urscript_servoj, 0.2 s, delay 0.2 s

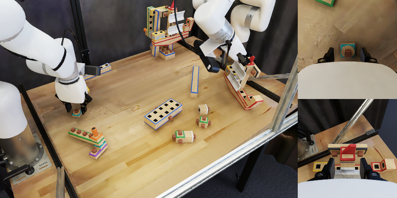R joints 14 3 8 63 23 99 42, -206 -290 211, -17 -69 -70, -91 38 -15, 44. L joints 39 -24 -23 8 -18 31 -9, 95 309 26, 1 0 -100, 72 69 0, 57. Camera -679 499 700, 63 -45 -64, -58 -82 0
servoj([0.2368, 0.0515, 0.1424, 1.1071, 0.4005, 1.7341, 0.7304]) # right
rq_move(128) # right
servoj([0.6830, -0.4218, -0.3956, 0.1327, -0.3210, 0.5333, -0.1621]) # left
rq_move(93) # left

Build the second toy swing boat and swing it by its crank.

rq_move(123) # right
servoj([0.6872, -0.3813, -0.4039, 0.1237, -0.3247, 0.4895, -0.1610]) # left
rq_move(209) # left
